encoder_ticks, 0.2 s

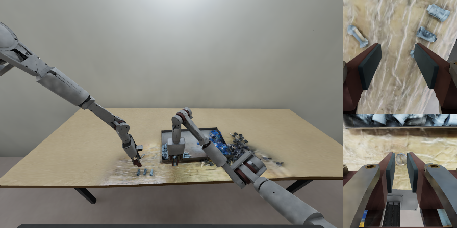R joints 151 -100 -129 -73 37 124 47, 486 -22 55, 0 0 -100, 8 -100 0, 16. L joints -42 88 66 -114 -147 20 26, 498 189 49, 2 -15 -99, -95 -31 3, 44. Torso joints 634. Base. Head 0 36. Camera 109 0 679, 81 0 -59, 0 -100 0
3769,912,576,1216,2464,3456,2579,16,1572,3044,2797,747,377,2280,2343,44,634,0,0,2048,2048,2458

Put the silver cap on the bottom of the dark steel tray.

3765,922,586,1210,2459,3462,2566,6,1574,3046,2795,755,376,2286,2317,43,634,0,0,2048,2048,2457
